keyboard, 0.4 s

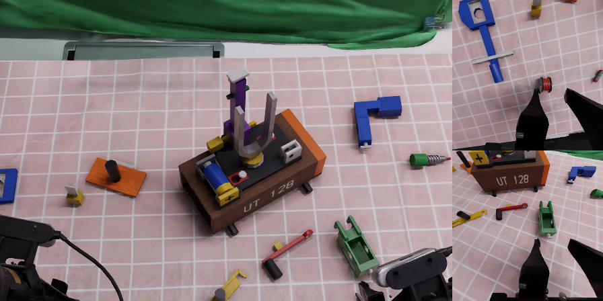R 221 811 247, -27 72 64, 92 0 39, 58. L -251 785 222, 6 97 25, 98 0 -22, 47. Camera 861, 0 87 49, 100 0 0

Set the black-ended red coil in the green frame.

R> a3 f10 w8 L> f13 w4
